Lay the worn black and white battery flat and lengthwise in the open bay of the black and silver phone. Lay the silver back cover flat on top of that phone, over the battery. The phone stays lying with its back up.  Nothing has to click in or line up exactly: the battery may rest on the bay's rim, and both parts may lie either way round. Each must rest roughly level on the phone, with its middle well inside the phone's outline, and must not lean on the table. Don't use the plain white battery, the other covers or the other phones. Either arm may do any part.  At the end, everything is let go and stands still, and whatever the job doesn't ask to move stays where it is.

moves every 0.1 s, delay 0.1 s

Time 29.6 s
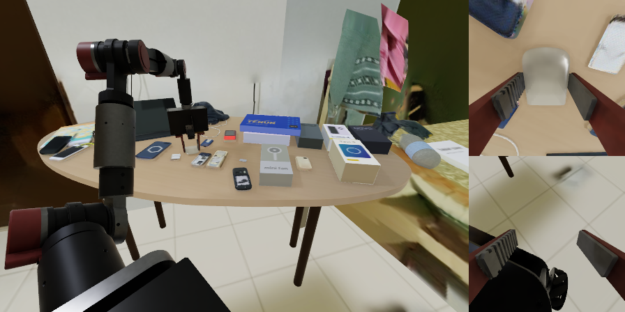C528 R591695254523581554591502459070e549642147 L455593435500600500405500468050e446508366 E547528

L500486500
L500486500
L500492500
hold
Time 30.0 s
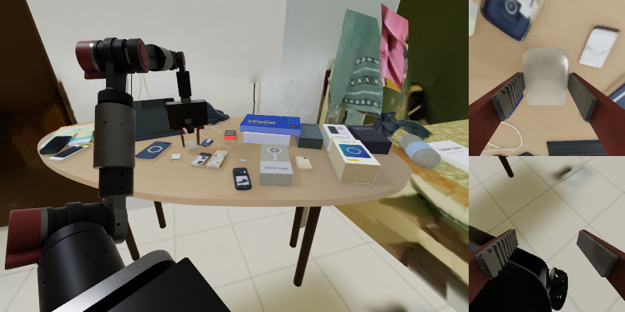C528 R591695254523581554591502459070e549642147 L455587436500600500405500468050e446507366 E547528

hold
hold
L506499497e502499498
L524495489500502498500e506492490
L545490477501505496500e512485479
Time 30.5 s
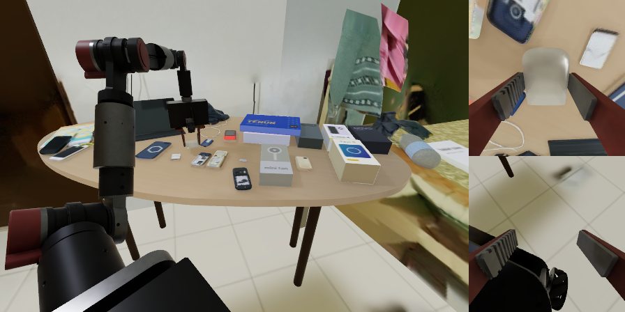C528 R591695254523581554591502459070e549642147 L459587433501600499405501470050e448505363 E547528

L561487463501507496500e516478468
L569487449501508496500e518476460
L568491437501508497500e519476453
L561496429500508500500e520479449
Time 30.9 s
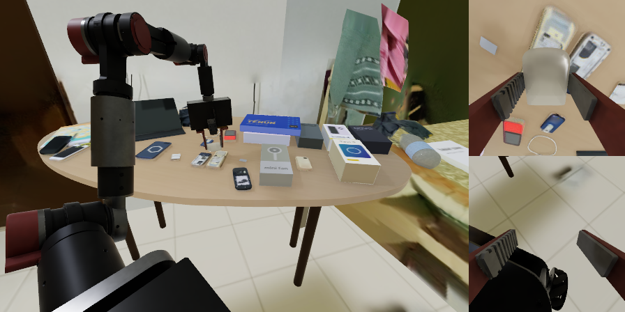C528 R591695254523581554591502459070e549642147 L486582412507600500402507480050e454497348 E547528

L549503426500508502500e519484450
L536509430500507503500e516487452
L523511439501505504500e513492458
L512512454501503504500e509495467
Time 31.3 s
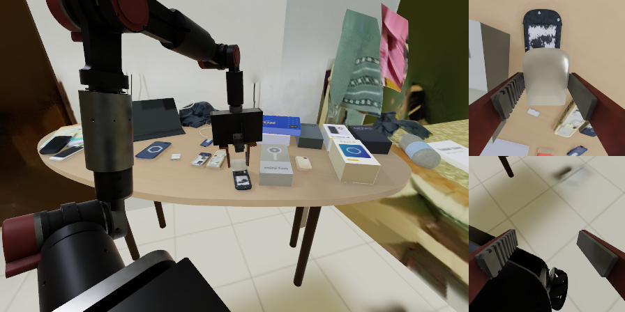C528 R591695254523581554591502459070e549642147 L501585386503600499401503489050e460491332 E547528

L505508473500502503500e506498481
L501503490e503500493
hold
hold
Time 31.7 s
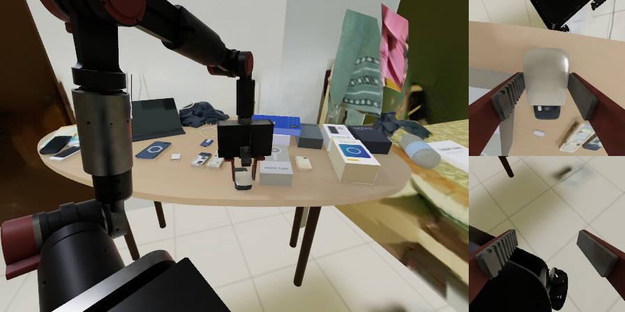C528 R591695254523581554591502459070e549642147 L504587375500600499400500492050e463490324 E547528

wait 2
L500501502
L500503504
L499504504
L499503504
L500502503
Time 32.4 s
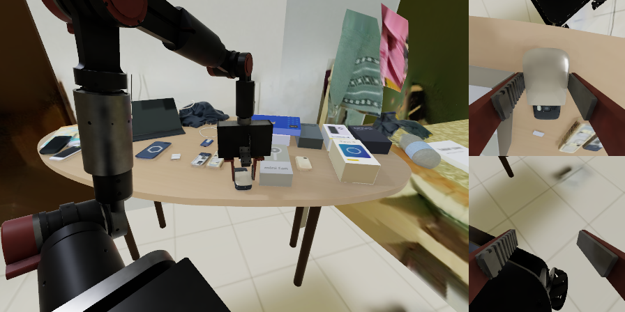C528 R591695254523581554591502459070e549642147 L504588377500600499400500491050e463490325 E547528

L500503503
L499503503
L499502503
L500502503500499500500
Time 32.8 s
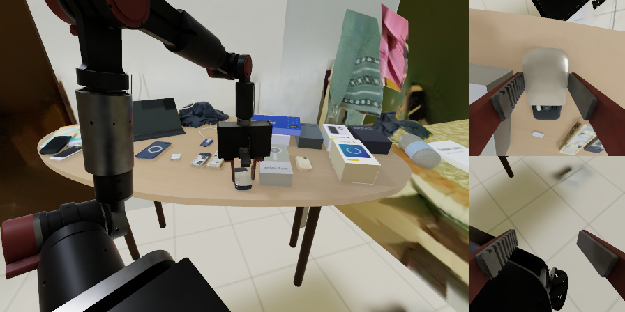C528 R591695254523581554591502459070e549642147 L504589378500600499400500491050e463491326 E547528

L500502502
L500502502
L500502503
L499503503
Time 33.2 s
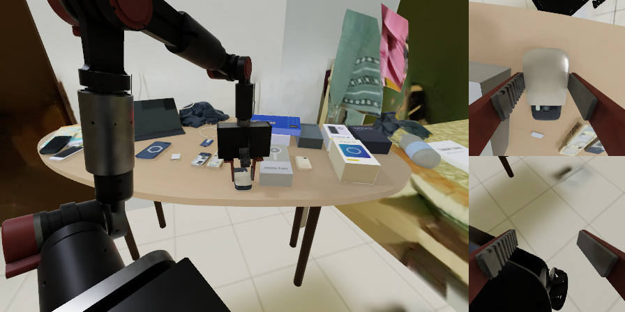C528 R591695254523581554591502459070e549642147 L503590379500600499400500491050e463491327 E547528

L499503503
L500503503
L500502502
hold
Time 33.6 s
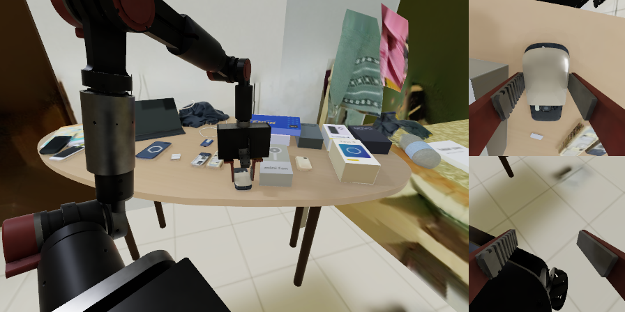C528 R591695254523581554591502459070e549642147 L503591380500600499400500490050e464491328 E547528

hold
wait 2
L500499500501500500514
L500499500500500500511
L500495500500500500506
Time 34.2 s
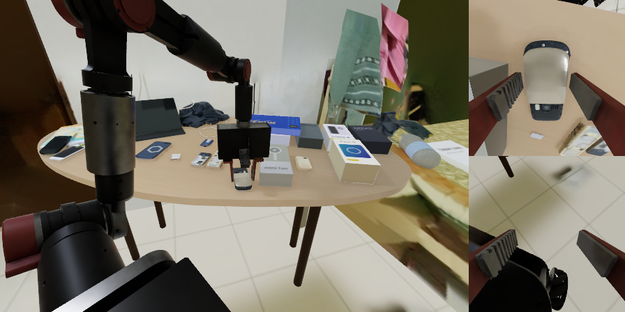C528 R591695254523581554591502459070e549642147 L503591380500600499400500491058e464491328 E547528

L499492500
L499490500
L499489500
L499489500
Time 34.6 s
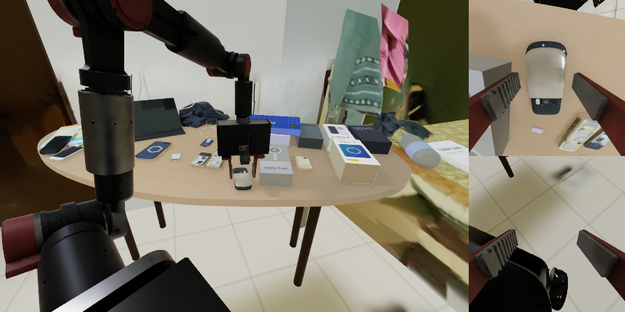C528 R591695254523581554591502459070e549642147 L503587380500600499400500491061e463491327 E547528

L499490500
L500494500
hold
hold
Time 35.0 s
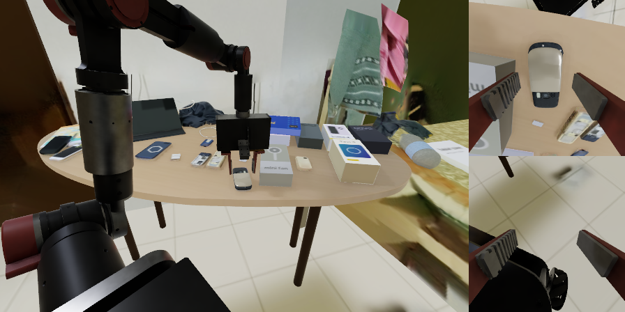C528 R591695254523581554591502459070e549642147 L503585380500600499400500491061e461490325 E547528

hold
L493487493e492495491
L476458478e474487471
L462439465e461483456
L467450469e466488462
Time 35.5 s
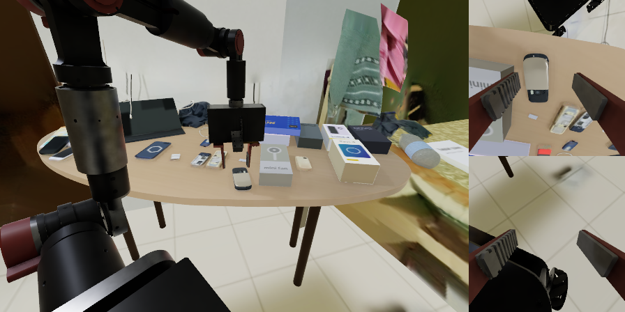C528 R591695254523581554591502459070e549642147 L496574374500600499400500491061e457488320 E547528

L485478486e484496483
L497496498
hold
hold
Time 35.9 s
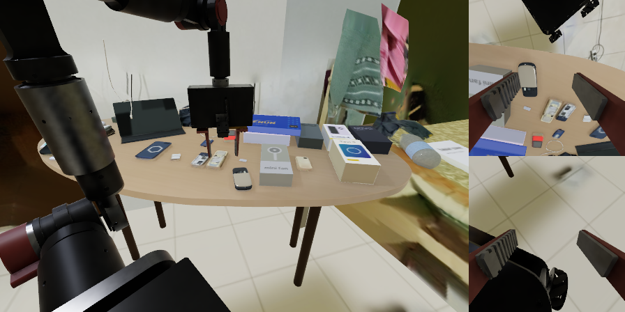C528 R591695254523581554591502459070e549642147 L490564369501600499400501491061e449485312 E547528

hold
hold
hold
hold
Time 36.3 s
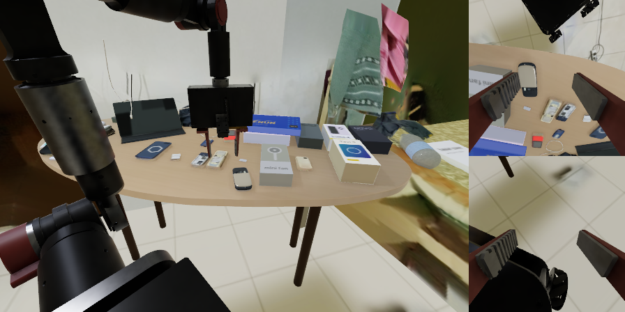C528 R591695254523581554591502459070e549642147 L490564369501600499400500491061e449485312 E547528

hold
hold
hold
hold
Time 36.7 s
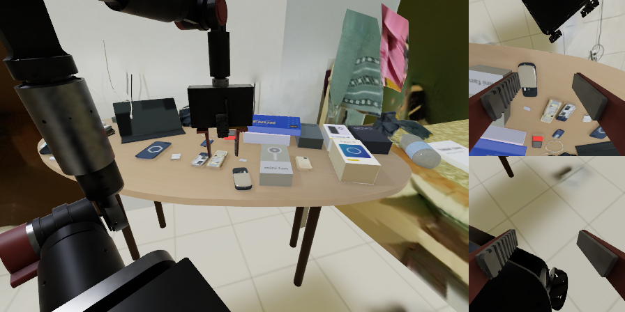C528 R591695254523581554591502459070e549642147 L490564369501600499400500491061e449485312 E547528

hold
hold
hold
